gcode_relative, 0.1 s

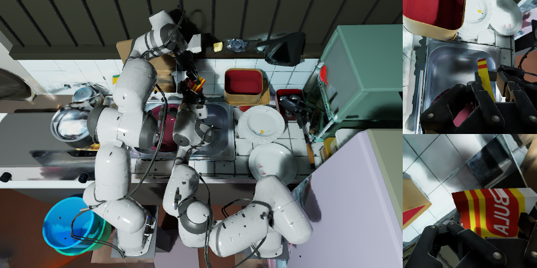R 590 32 431, 98 -11 -14, 18 77 62, 87. L 589 10 458, -26 -46 -85, -96 -1 30, 32. Camera -194 -25 1369, 48 2 -88, 1 -100 -1

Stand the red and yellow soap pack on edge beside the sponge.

T1 G91 G1 X0.0 Y0.0 Z0.0 A0.2 B0.0 C0.0 S83.1
T2 G91 G1 X0.0 Y0.0 Z0.0 A0.0 B0.0 C0.0 S0.4
